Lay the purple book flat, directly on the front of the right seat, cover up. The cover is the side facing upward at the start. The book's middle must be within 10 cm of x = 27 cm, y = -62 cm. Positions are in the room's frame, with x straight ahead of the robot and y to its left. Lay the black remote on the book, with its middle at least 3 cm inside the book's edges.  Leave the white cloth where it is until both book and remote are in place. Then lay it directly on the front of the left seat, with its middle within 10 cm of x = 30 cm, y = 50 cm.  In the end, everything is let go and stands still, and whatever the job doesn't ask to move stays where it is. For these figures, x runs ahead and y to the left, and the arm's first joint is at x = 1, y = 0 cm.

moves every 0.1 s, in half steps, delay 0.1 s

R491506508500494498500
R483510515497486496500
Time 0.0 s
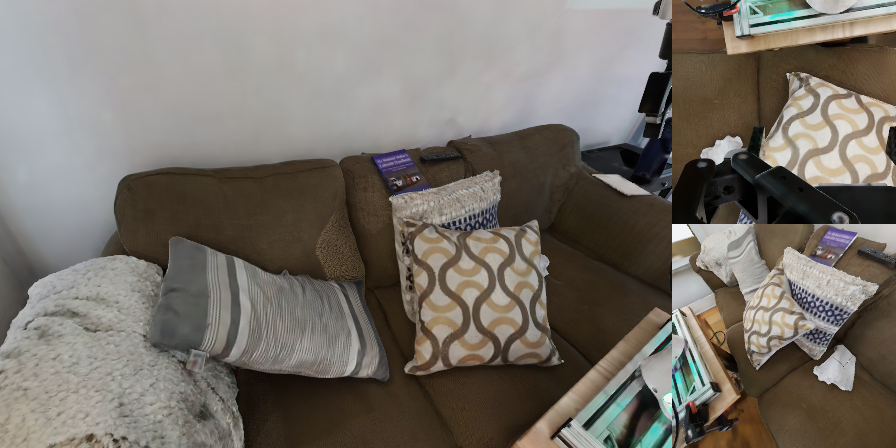C534 R640541384524596490410518460088e681483288

R467520531495474493500
R454528547494464489500
R439536564491452483500
R429538578490444479500
R417542589488436478500
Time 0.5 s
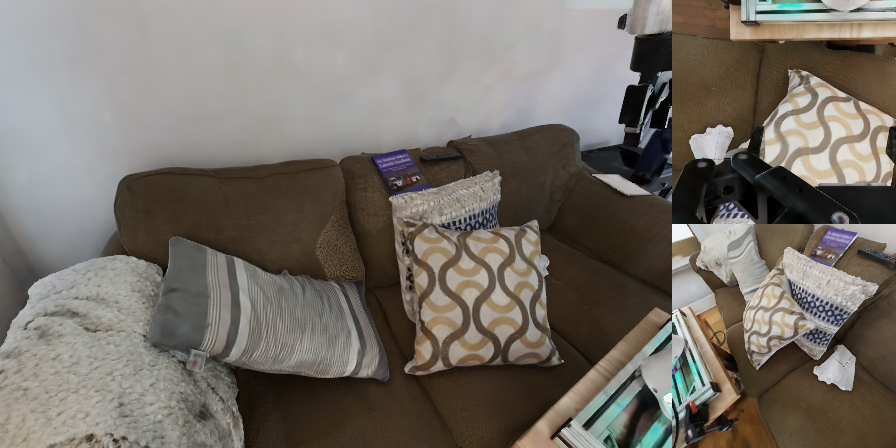C534 R634546388530595491419521445088e678480296

R410544596486432478500
R405544599483430477500
R403546602483430477500
R401546602483428477500
R399546602483428477500
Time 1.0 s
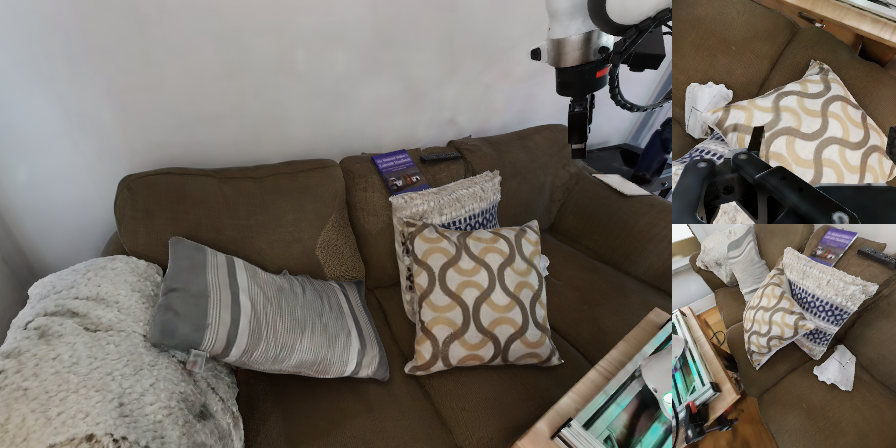C534 R619556402545589499452524416088e667473316

R401546602483430477500
R401544602483430477500
R401546602481432475500
R401546602481432475500
R399546602481432473500
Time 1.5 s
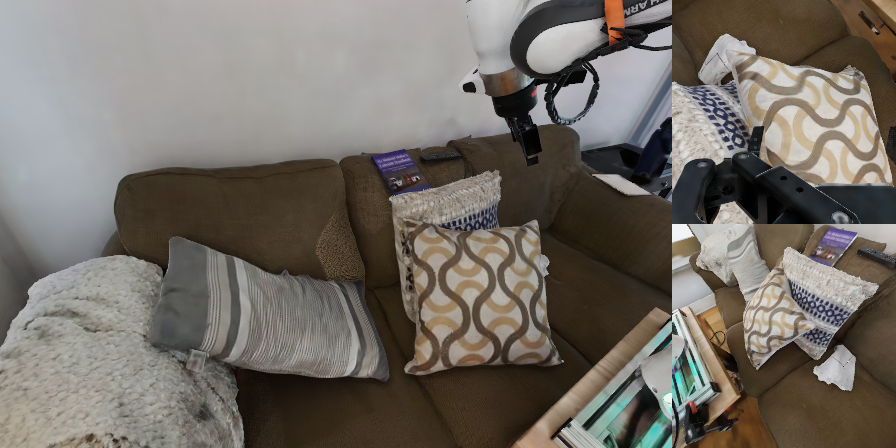C534 R604566418556582513496518402088e652473335

R401548602481432473500
R401546602478434471500
R403548602478434470500
R403546602478436470500
R405546601478438468500
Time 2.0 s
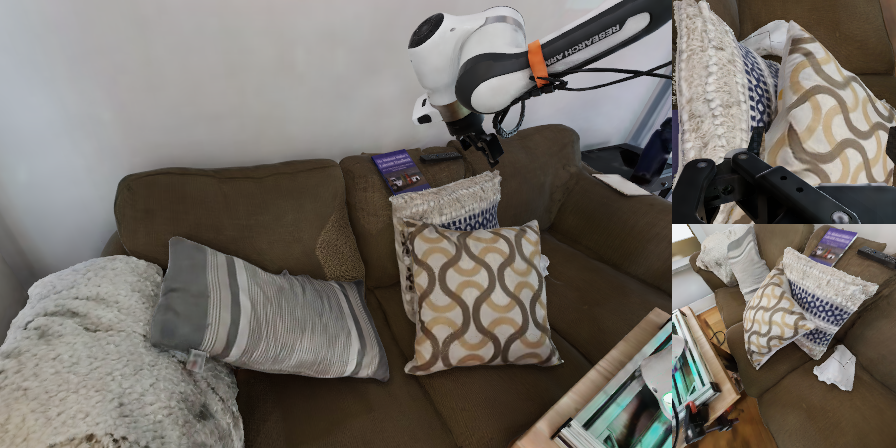C534 R589576434562574528539502408088e637480351

R407546601477438466500
R409544600479440465500
R411544598479440463500
R412542596479442461500
R412542596478442459500
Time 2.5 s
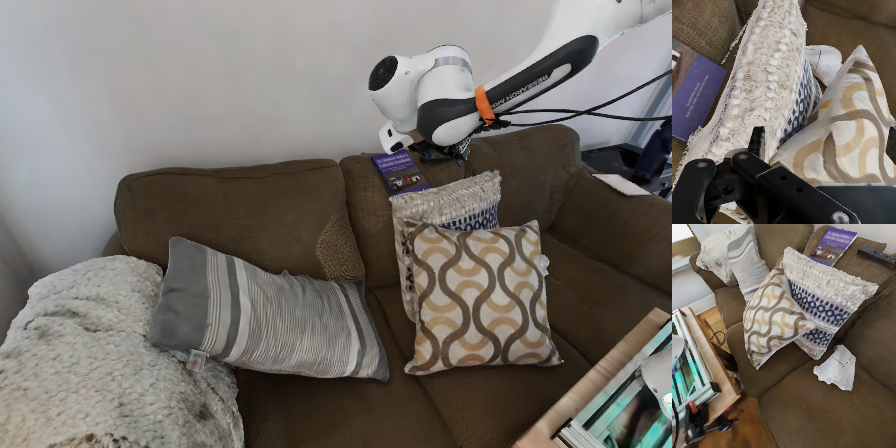C534 R575585450563565543569479431088e625492364

R414542597478442459500
R414542597478442459500
R417542599478442459500
R415542601478442459500
R413542602480442459500
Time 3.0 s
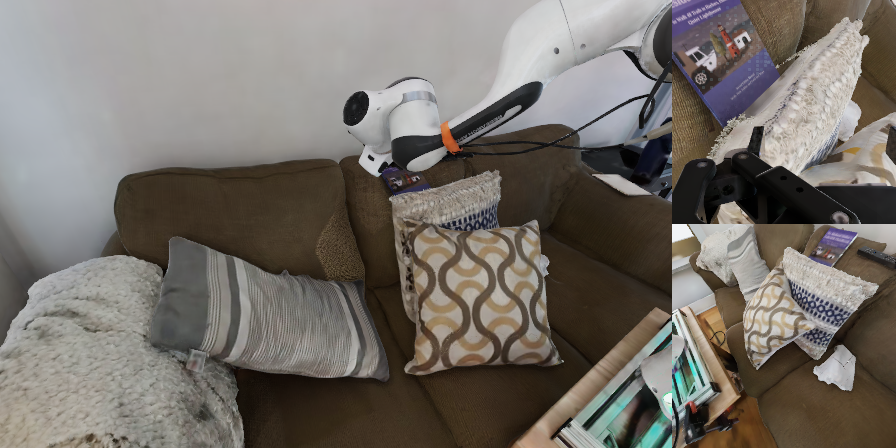C534 R562595465559556557580452464088e615505371

R416540597481444463500
R420538592483448464500
R430530580486454468500
R436524573487460472500
R446516559490468479500
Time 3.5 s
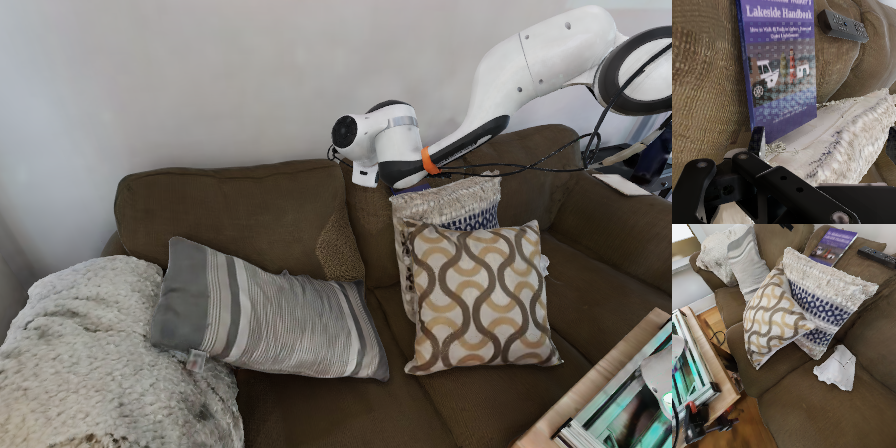C534 R550603479551552568573432497088e609518376

R454510549493474483500
R466500537498482490500
R474494525501488494500
R479492518501492496500
R483490515502494498500
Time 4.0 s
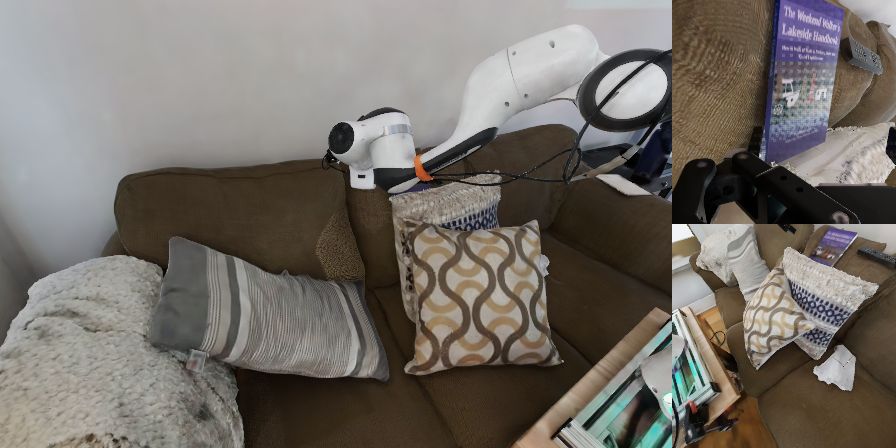C534 R545607485547551572567427508088e607524378

R485490515
R488490514
R490492512
R493496507
R494498503
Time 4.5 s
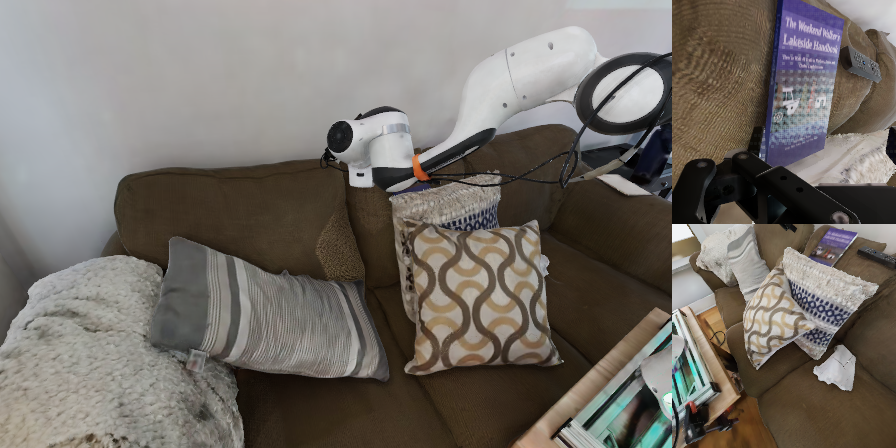C534 R544605486546550573567426509088e606525378

hold
hold
hold
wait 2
R516516507502504498500
R527532513504508497500
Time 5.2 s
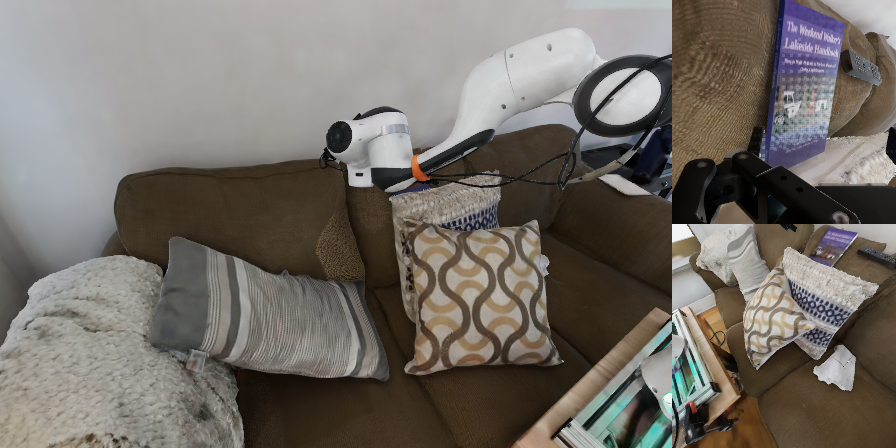C534 R543605487546550573566426509088e606526378

R543556524505514495500
R555574530507520495500
R561584533509524494500
R565586535511528494500
R563584533513530493500
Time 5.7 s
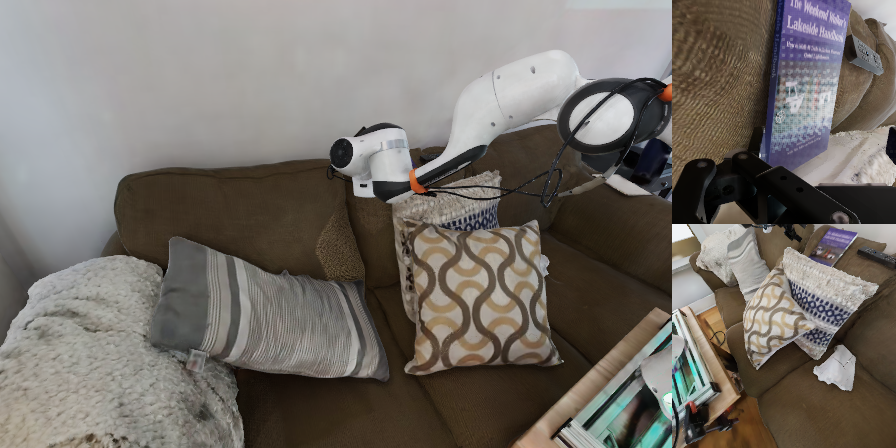C534 R551616492553547571563423504088e605534381

R563582533513530493500
R554568527511526496500
R549556521509524496500
R544534516508520499500
R541518513506516499500
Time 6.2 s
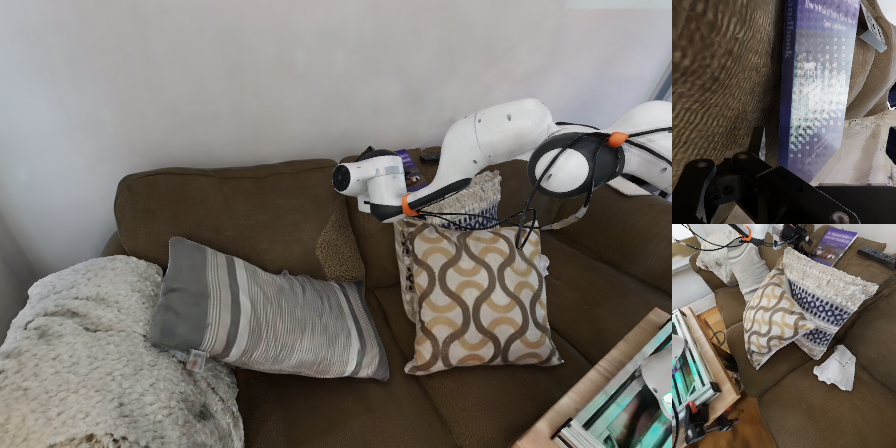C534 R562630499563540567559419493088e604553383

R540504509505512495500
R542496508505512493500
R544490506506512491500
R545486502508512488500
R538480495508512486500
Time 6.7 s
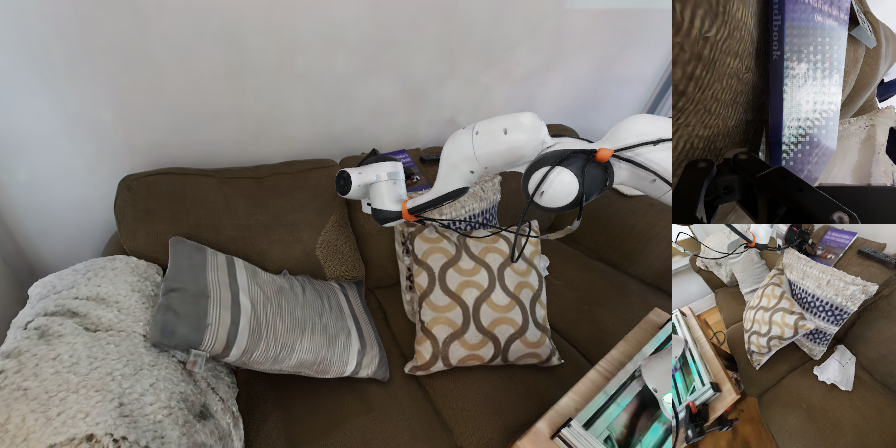C534 R567630502566535566556418487088e604559383

R530474488509512484500
R526474487508510486460
R522476490506510491460
R523480492503508493460
R524480496503508495460
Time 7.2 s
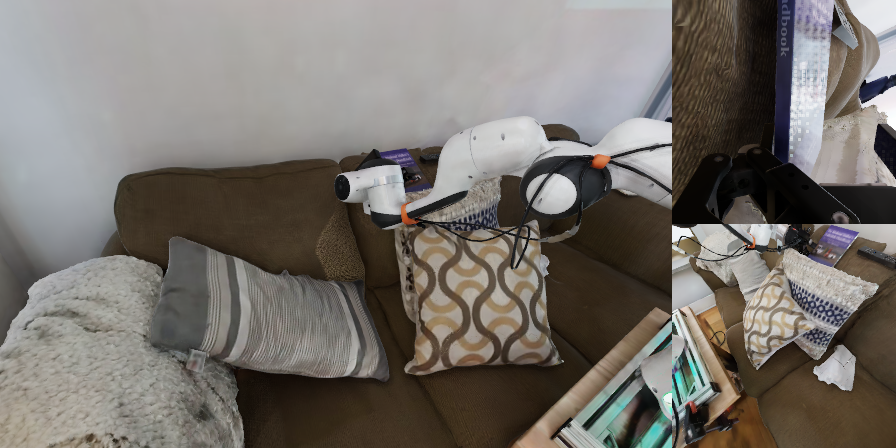C534 R569628501569529566551416483070e604561382

R524480496503508495460
R524478496503508495460
R523476494501508496460
R521476494501508496464
R521474494501508496474
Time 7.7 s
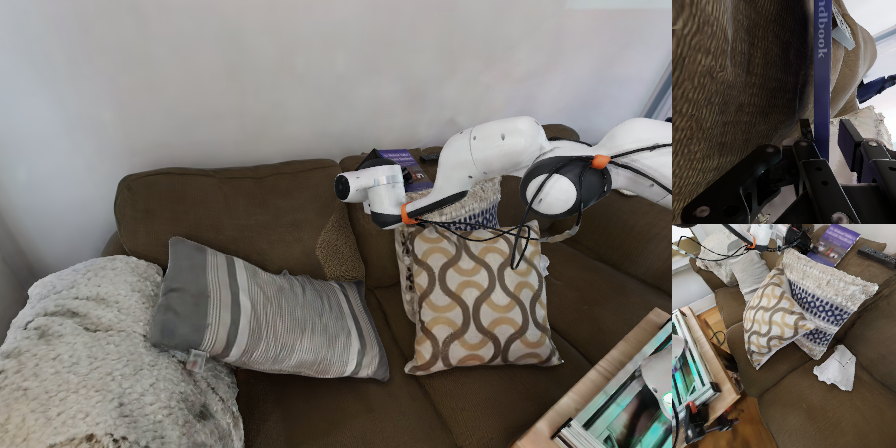C534 R569627501569528566551416483021e604561382

R521474494501508496484
R518470497500506498487
R520458498500506498488
R520440498500506498488
R522428498498506498490
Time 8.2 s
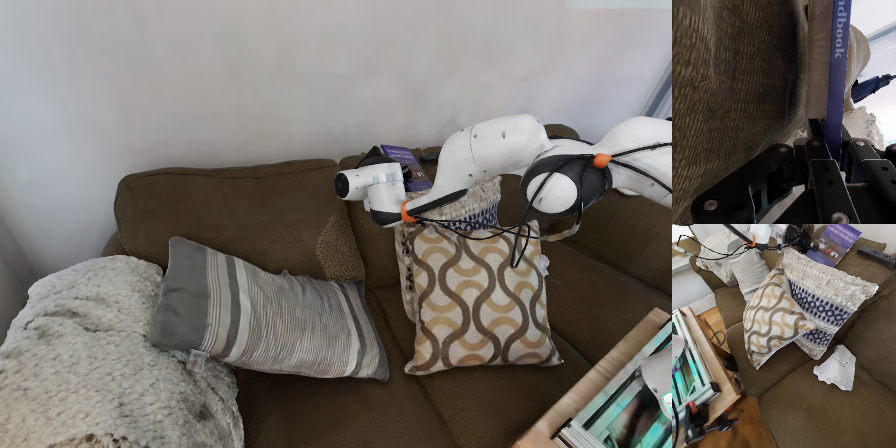C534 R569624501570527566550415481012e603559382

R526418495498506498490
R531412492498506498490
R534406486498506498490
R535400481498506498490
R535410479497506496490
